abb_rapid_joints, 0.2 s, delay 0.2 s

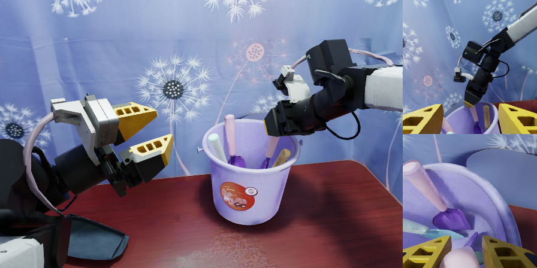R joints 6 85 69 -29 -14 1, 409 -173 204, 66 33 -68, 27 -94 -19, 25. L joints -8 58 23 68 59 -10, 226 86 335, 31 -91 28, -85 -39 -34, 45. Camera -163 88 563, 84 -14 -53, -17 -99 0
T_ROB_R: MoveAbsJ [6.3,84.6,69.2,-29.2,-14.3,0.8], vmax, fine, tool0;
T_ROB_R: g_MoveTo 25.2;
T_ROB_L: MoveAbsJ [-7.7,57.5,23.1,68.2,59.4,-9.6], vmax, fine, tool0;
T_ROB_L: g_MoveTo 45.4;

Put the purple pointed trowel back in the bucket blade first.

T_ROB_R: MoveAbsJ [6.2,84.7,69.2,-29.1,-14.4,1.7], vmax, fine, tool0;
T_ROB_R: g_MoveTo 59.2;
